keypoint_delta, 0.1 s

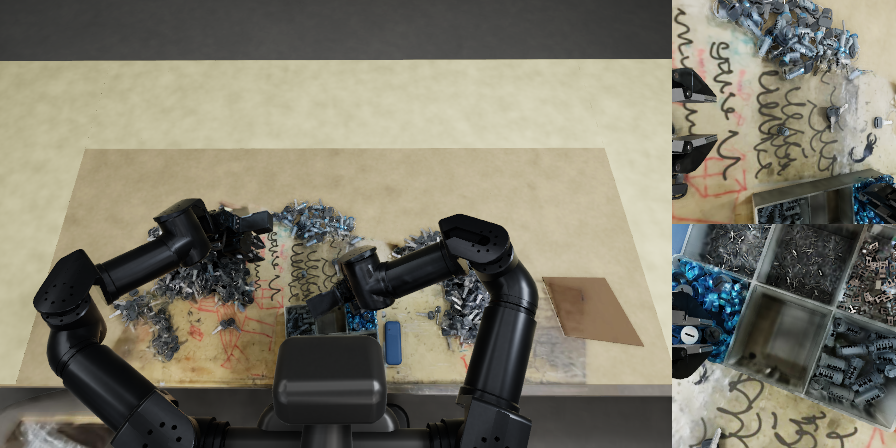R 48 1158 308, 1 100 -1, -43 1 90, 17. L -215 1103 438, 40 92 0, 4 -2 -100, 29. Camera 1225, 0 90 43, 100 0 0

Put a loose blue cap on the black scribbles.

R493475510495501507501501495 L500500500500500495500500504
